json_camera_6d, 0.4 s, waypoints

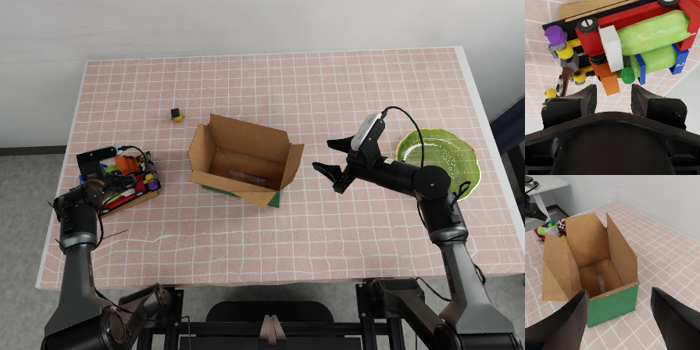R 139 -45 699, -73 -27 62, 55 -78 31, 58. L -391 11 816, -17 -19 97, -97 23 -12, 36. Camera 915, -2 -37 -93
{"right": {"position": [0.139, -0.045, 0.699], "rotation": [-0.399, -0.570, -0.718, 0.551, -0.775, 0.310], "gripper": 0.058}, "left": {"position": [-0.391, 0.011, 0.816], "rotation": [0.197, 0.955, 0.221, -0.966, 0.228, -0.124], "gripper": 0.036}}

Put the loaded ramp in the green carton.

{"right": {"position": [0.139, -0.045, 0.699], "rotation": [-0.399, -0.571, -0.718, 0.550, -0.775, 0.310], "gripper": 0.058}, "left": {"position": [-0.413, 0.005, 0.833], "rotation": [0.350, 0.913, 0.212, -0.918, 0.379, -0.118], "gripper": 0.037}}
